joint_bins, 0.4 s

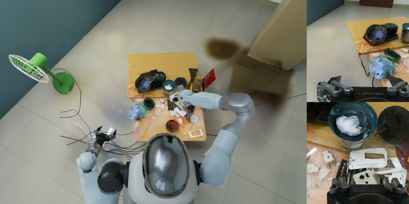R joints 34 54 -100 89 127 -22 32, 565 -174 113, 36 6 -93, 29 -96 5, 58. L joints 108 -79 -72 -135 -16 34 41, 301 335 244, 78 -20 -59, -25 -97 0, 104. Camera 4 32 1358, 40 -1 -92, -2 -100 0

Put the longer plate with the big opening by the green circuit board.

122 142 131 110 131 123 126 143 128 128 128 128 128 128 128 255
